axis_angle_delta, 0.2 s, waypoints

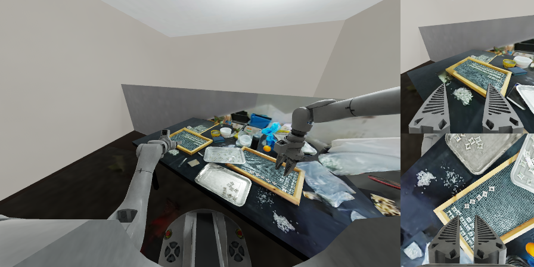R 252 -446 100, 0 0 -100, 98 21 0, 45. L 511 231 139, 90 0 -44, 0 -100 0, 119. Base. Camera -242 23 595, 89 0 -45, 0 -100 0

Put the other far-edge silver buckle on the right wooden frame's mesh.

right position: 0.1 -0.1 0.3; rotation: 0.23 -0.96 -0.18 0.2; gripper: 4.7
left position: 0.0 0.0 0.0
base: 0.0 0.0 0.0
